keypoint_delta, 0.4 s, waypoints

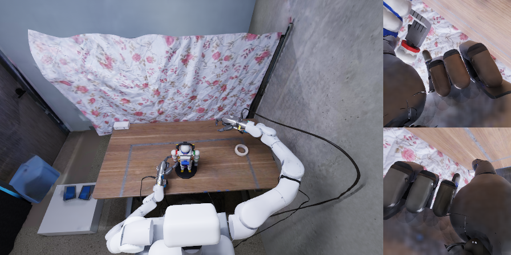R 197 920 783, -53 85 8, 23 23 -95, 30, tips -46 -135 236, -45 -175 240, -20 -140 138, -1 -142 133, 16 -149 128. L -120 1156 642, 78 31 54, -57 1 82, 47, tips -89 134 214, -90 197 219, -43 152 124, -25 150 119, -8 162 111. Camera 1284, 1 76 65, 100 -1 0

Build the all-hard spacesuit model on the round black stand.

R500500500499499504501501496t500500500 L504497503516501476485501522t505509499i505489499m500500500
